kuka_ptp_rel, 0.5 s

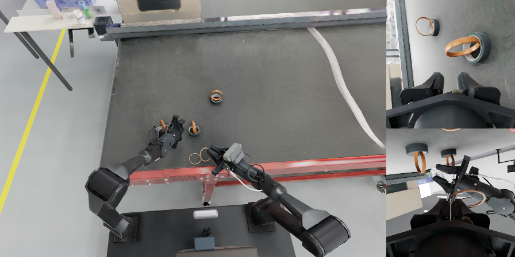R joints 22 58 -11 -41 -37 40, 231 -100 146, 70 69 -20, -67 72 16, 1. L joints -32 101 -53 -22 -13 -79, 396 12 83, 73 -44 -52, -51 16 -85, 20. Camera -96 -6 936, 48 -3 -87, -11 -99 -2

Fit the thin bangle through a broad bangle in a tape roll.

R: GRIP(0.0)
L: PTP_REL {A1 2.33, A2 -5.31, A3 -2.50, A4 -3.05, A5 19.48, A6 20.30}
L: GRIP(19.8)
